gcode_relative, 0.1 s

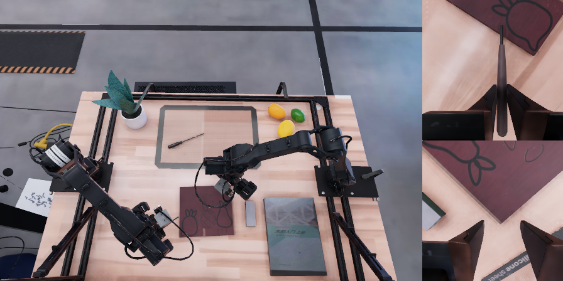R -27 -63 36, -6 6 -100, 67 74 0, 42. L -198 187 60, 14 -16 -98, -81 -59 -2, 12. Camera -311 10 1001, 43 0 -90, 2 -100 1

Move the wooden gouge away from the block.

T1 G91 G1 X0.0 Y0.0 Z0.0 A0.0 B0.0 C0.0 S42.7
T2 G91 G1 X-2.9 Y0.9 Z-0.2 A-0.3 B0.4 C-7.5 S0.0
